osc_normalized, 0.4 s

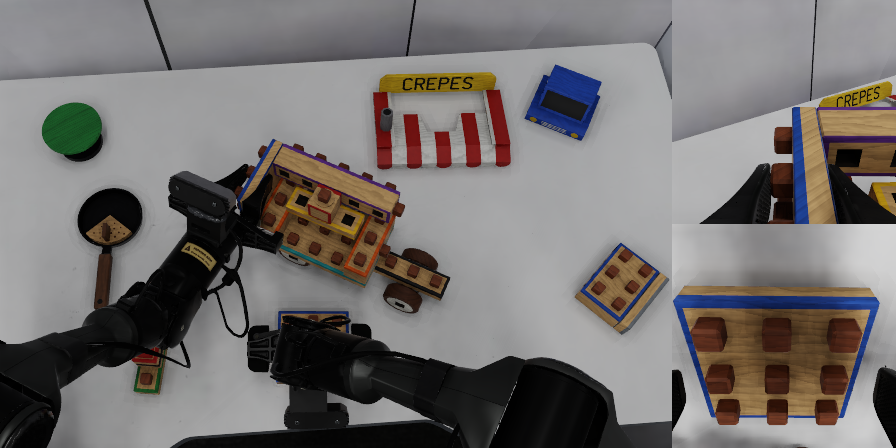R 245 5 40, 26 -1 -97, 5 100 0, 99. L 433 64 156, 85 -46 -25, -48 -88 0, 27. Camera 24 -13 940, 40 -2 -92, -6 -100 0

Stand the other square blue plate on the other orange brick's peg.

[-0.001, 0.001, -0.001, 0.000, 0.000, 0.000, -1.00, 0.000, 0.000, 0.000, 0.000, 0.000, 0.000, 1.00]
